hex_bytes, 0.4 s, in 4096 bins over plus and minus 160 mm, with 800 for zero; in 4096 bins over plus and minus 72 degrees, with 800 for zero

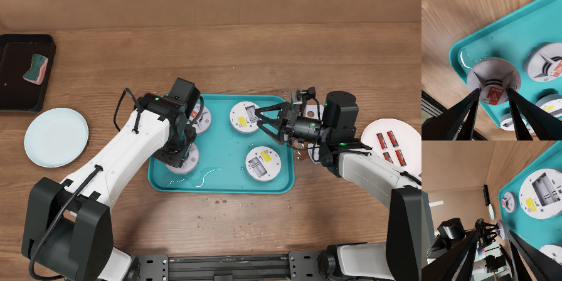R 115 660 287, -90 28 35, 23 96 -16, 49. L -88 715 216, 2 100 0, 41 -1 91, 46. Camera 809, -1 94 33, 100 1 0

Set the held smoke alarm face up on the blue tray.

8C38B58FD4F574474846480580395D7F07FC804FE3
